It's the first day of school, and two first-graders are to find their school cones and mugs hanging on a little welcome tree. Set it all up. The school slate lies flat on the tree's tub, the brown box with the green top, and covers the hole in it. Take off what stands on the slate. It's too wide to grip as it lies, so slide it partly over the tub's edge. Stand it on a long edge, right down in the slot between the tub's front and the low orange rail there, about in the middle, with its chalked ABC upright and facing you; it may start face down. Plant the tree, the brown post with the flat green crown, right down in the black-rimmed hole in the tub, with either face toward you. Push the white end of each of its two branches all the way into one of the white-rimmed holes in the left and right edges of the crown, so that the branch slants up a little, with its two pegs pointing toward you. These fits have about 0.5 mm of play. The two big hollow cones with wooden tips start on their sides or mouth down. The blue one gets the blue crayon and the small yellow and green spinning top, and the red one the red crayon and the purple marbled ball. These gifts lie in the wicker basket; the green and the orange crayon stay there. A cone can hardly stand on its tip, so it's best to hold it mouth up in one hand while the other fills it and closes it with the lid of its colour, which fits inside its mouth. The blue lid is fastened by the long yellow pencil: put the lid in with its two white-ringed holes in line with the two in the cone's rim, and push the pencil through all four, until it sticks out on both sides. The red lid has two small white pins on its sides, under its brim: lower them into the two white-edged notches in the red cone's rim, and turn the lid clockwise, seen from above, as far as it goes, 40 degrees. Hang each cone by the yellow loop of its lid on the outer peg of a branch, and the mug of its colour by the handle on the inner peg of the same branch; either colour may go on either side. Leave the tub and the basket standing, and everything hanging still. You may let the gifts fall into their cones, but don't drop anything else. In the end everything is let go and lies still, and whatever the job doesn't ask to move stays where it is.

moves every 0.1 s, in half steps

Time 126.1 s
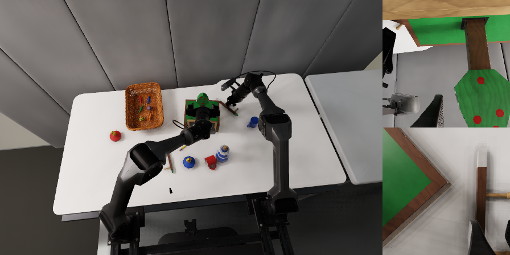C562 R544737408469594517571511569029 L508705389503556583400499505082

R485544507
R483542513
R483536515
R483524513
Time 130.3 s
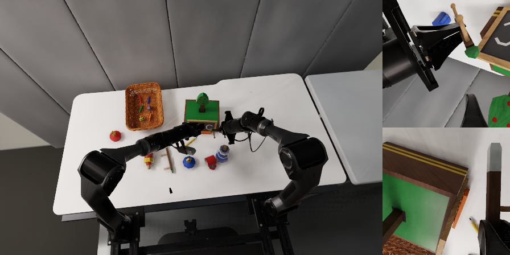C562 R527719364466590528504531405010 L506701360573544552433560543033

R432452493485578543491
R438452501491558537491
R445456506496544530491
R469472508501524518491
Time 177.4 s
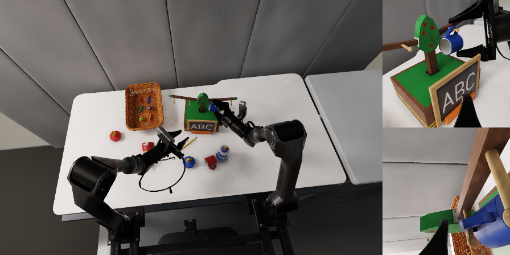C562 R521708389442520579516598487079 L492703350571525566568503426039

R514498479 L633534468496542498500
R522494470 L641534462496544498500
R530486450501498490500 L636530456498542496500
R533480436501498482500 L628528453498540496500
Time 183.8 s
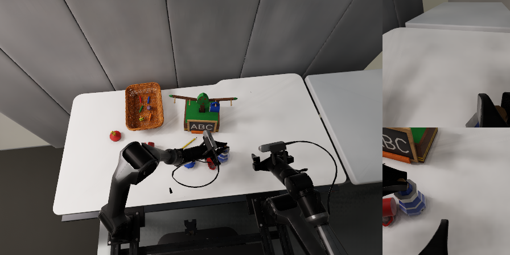C562 R564698325487570570598497521079 L536715343590525535536499407013

R490498503493508512490 L500488500
R479494508484516523490 L500474500
R461492515469530542495 L500450500500500496490
R446494520460540555500 L502430500500498494490
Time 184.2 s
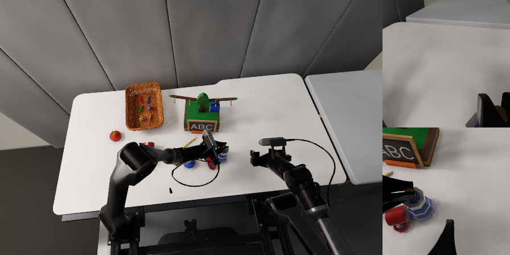C562 R560696327484574565599513510070 L535715343589529535537497407014

R432492521453548563500 L494412506491490481490
R426492523451550567500 L487398511484480469490
R420494522449554566500 L466402520469464454490
R418498520445554566500 L448408530458452445490
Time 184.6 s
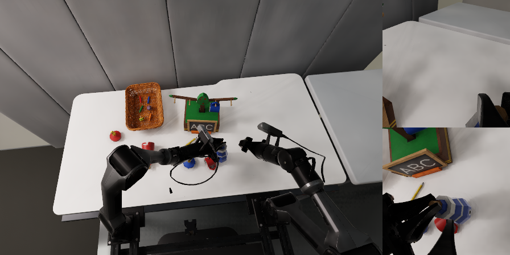C562 R549693331473581552588543480070 L531707344587527541546484413014

R416502520443556564500 L429416535451442436490
R414502520441554562500 L419420538451438430490
R414502520439556560500 L409430539453434430490
R414502518438556558500 L401438539453432430490
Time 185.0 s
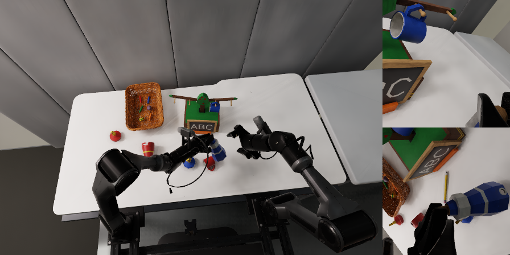C562 R534692337456583535552555434070 L515702350572522566563439452014

R416504518434558553500 L401448535459434433490
R418502520434558551500 L403456531463436435490
R422504522432558549500 L424460524474448446490
R424504524430558549500 L442462520483460457490
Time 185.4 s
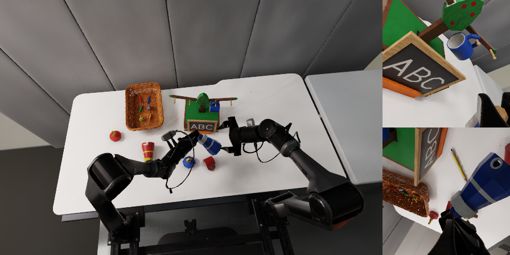C562 R521693342443579522511534407070 L500702354552525582552415493014

R430506527432556545500 L467460514498476472490
R436506529435552541500 L487458509507488482490
R450506524448542530500 L498456506513494489490
R462506519458532523500 L500456506515496491490
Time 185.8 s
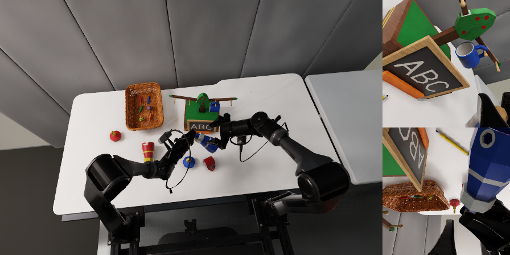C562 R512694348432572515480501402070 L497702355548526584547412501014

R479504512475520512500 L502454506515496491490
R490504505487510507500 L500454506515496491490
R496502502496504504500 L500462506513498493490
L500476504508498497490
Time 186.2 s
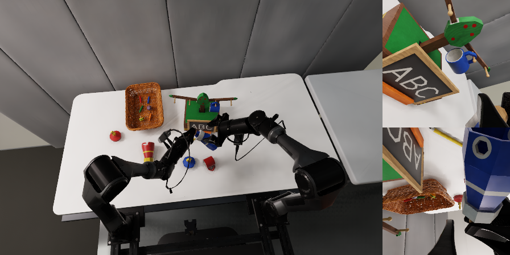C562 R510694349430570514474493404070 L497698355548521585544410497014

R500504500 L502488502
R500506500 L502494502
R502506500
R502504500
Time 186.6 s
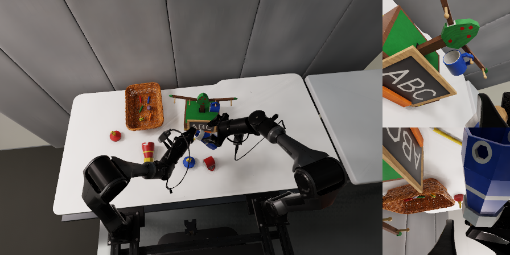C562 R510694349430570514474493404070 L497697355548520586544410496014

R502504498
R502504498
hold
hold
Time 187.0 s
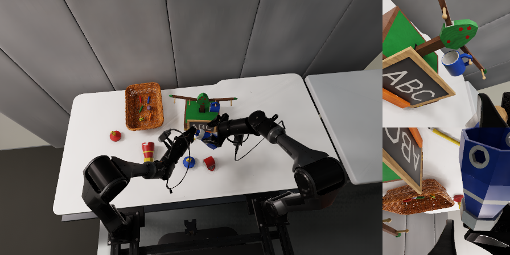C562 R510694349430570514474493404070 L497697355548519586544410496014

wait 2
R492508503
R481516507
R473524510498500500500
R465528509
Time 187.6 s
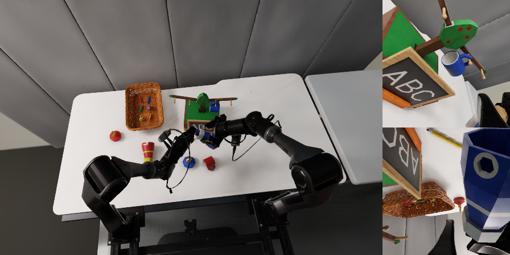C562 R507698350430571513473491404070 L498696355548519586544410496014

R469522510
R473514508
R481504509
R487498507
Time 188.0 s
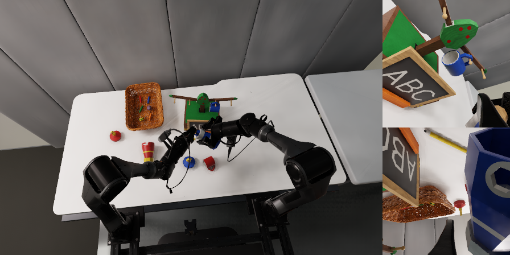C562 R504702350431571512473490404070 L498697355548519586544410496014

R492494505
R494494504
R494492504502500502460
R494492504502500502460
